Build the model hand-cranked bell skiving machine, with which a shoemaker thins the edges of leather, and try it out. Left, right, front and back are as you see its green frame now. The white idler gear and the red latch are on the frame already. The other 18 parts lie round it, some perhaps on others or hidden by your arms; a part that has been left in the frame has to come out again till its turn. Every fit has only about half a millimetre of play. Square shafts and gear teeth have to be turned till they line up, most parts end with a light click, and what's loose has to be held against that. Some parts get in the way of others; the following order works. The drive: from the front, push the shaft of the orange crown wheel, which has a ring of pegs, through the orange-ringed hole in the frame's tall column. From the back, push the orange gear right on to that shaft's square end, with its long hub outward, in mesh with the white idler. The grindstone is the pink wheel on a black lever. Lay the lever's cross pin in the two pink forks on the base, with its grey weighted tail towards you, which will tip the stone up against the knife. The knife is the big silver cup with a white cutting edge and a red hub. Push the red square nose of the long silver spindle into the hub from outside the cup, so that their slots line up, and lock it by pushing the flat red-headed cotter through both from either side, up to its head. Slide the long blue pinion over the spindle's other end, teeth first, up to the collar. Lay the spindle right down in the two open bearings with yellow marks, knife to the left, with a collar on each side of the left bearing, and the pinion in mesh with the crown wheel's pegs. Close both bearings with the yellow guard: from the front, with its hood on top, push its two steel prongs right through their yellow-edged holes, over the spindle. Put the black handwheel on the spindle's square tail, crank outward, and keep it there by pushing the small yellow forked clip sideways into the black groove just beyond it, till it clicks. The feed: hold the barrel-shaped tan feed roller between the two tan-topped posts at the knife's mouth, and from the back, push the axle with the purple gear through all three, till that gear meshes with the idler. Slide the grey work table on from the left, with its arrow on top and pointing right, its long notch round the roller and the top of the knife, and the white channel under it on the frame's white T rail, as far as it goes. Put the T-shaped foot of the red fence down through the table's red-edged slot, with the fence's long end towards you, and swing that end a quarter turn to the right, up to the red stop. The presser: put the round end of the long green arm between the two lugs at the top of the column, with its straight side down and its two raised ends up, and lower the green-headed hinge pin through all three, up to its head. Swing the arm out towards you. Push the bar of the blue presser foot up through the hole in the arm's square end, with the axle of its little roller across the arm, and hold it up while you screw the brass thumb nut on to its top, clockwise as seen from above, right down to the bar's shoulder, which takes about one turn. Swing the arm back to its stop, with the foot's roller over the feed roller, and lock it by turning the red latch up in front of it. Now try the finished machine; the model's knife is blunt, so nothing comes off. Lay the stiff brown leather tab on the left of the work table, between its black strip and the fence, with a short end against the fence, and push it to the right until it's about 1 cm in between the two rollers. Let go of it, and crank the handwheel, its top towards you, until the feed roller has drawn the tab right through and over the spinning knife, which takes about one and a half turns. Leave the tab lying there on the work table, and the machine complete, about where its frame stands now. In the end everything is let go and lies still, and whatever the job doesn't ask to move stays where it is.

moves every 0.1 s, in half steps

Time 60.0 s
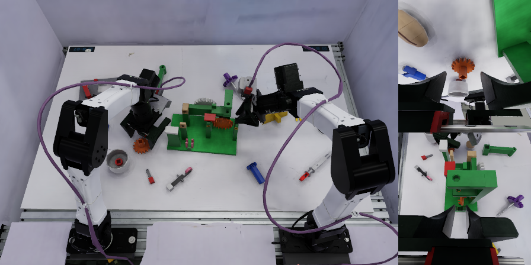C561 R523705378413547514515499599025 L447732372500600499585499447084

L496530495
L496528495
L496528495
L495530493
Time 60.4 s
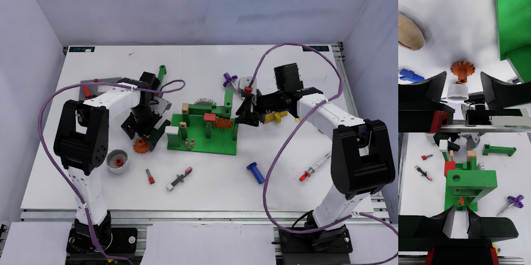C561 R523705378413547514515499599025 L447735372500600499585500447084

L494524494
L494520494
L495514497
L496512495
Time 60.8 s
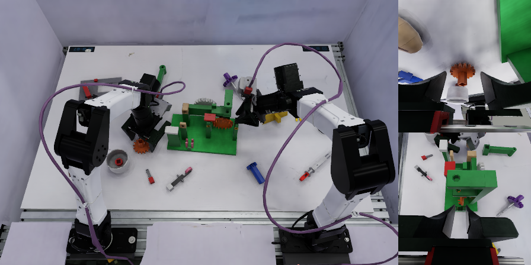C561 R523705378413547514515499599025 L447736372500600500585500447084

L494510494
L495510493
L494510494
L495506497500500500460
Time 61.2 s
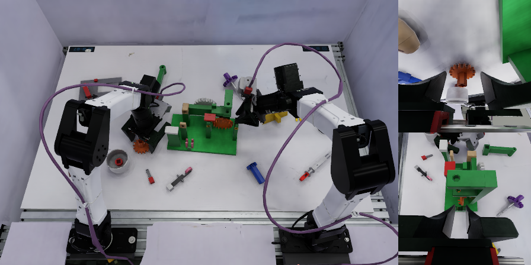C561 R523705378413547514515499599025 L446737371500600499585499447079

L496504500500500500460
L499500502502500501460
L499498502502502501460
L499498502502502501460
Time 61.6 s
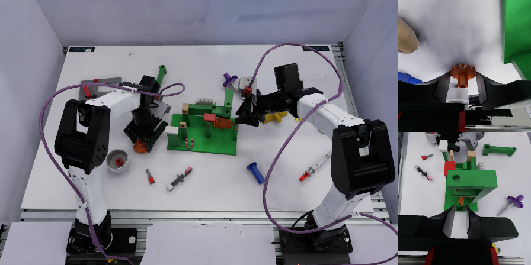C561 R523705378413547514515499599025 L446738371500600499585500447062

L500498500501502498460
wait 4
R513494501 L499488502
R525490500 L499480502
R551478499499500497500 L499450502
R573462500 L500420504
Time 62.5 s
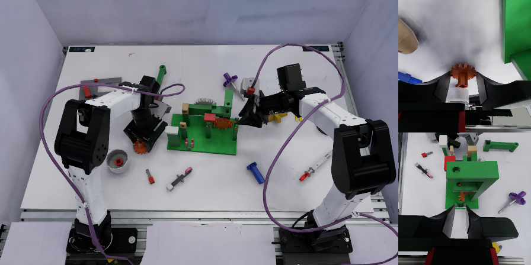C561 R527706377414549514516501599025 L446737370499600498584499446062

R561456502 L501416507
R553448500506494501500 L503394511508500498490
R545448493505492503500 L503384504508500498490
R551446492503492502500 L502372497507500499490
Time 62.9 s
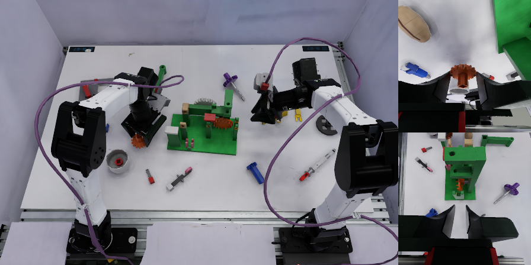C561 R536701378415550514516500599025 L446727372500600499584500446062

R541454496503496504500 L502394497505500498490
R542458494 L511396488505504498490
R541464489500494504500 L519398479503508499490
R550456493500496504500 L530386475504512497490
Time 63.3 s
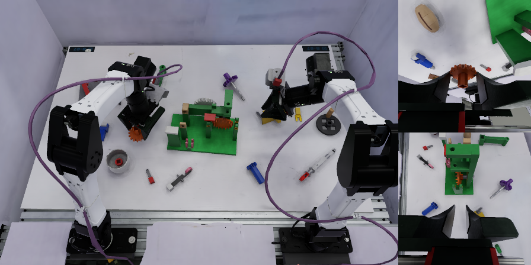C561 R544697379415551515516499599025 L447716372500600501584500446062

R539462496500496504500 L527402481505510498490
R534462492499496506500 L544408474506518497490
R533462486499494506500 L555418467505522498490
R541458489498496508500 L572418465506528497490
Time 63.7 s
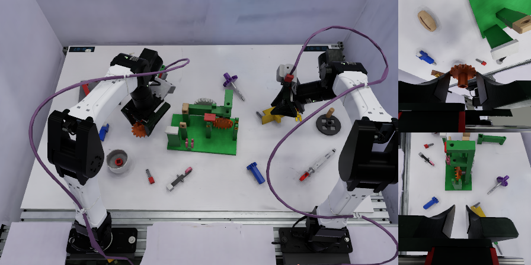C561 R550693379415551514516498599025 L453707371501600503579501439062

R538458489501498507500 L586422466509532496490
R527462488500498509500 L588430462507532495490
R515468485498496508500 L586440461507532495490
R508470491498496508500 L563452469506522497490
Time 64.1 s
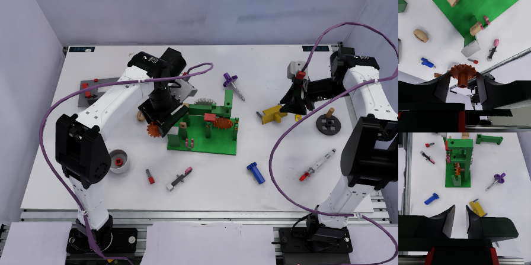C561 R555690378415550514515498599025 L466700366503600505568502427062

R503476495499498506500 L564462467505522496490
R501480494499500506500 L568468465505522496490
R498480495501500507500 L583468459506528494490
R499480497501500507500 L571472467505522496490
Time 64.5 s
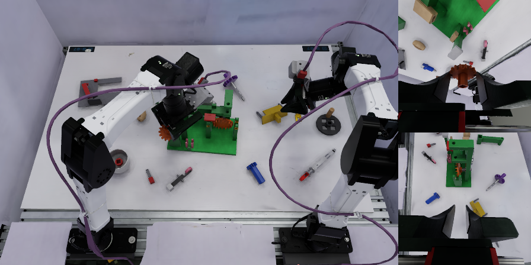C561 R556690378414550513514498599025 L476698361505600507558503419062

R499480497501500507500 L571480464503522495490
R500482500 L569488463502522497490
R499486502 L580494455502524497490
R497494501 L570490461502520497490
